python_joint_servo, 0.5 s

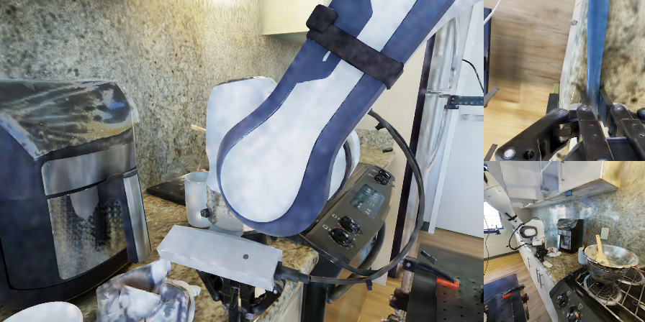R joints -92 -28 129 -140 43 150 80, 407 243 13, 0 -1 -100, 99 17 0, 15. Camera 209 551 355, 52 -81 -25, -84 -55 2
arm.servo_j([-1.609, -0.485, 2.251, -2.436, 0.757, 2.618, 1.391])
arm.gripper.move(0.015)

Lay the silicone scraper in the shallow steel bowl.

arm.servo_j([-1.435, -0.361, 2.008, -2.479, 0.569, 2.550, 1.490])
arm.gripper.move(0.000)
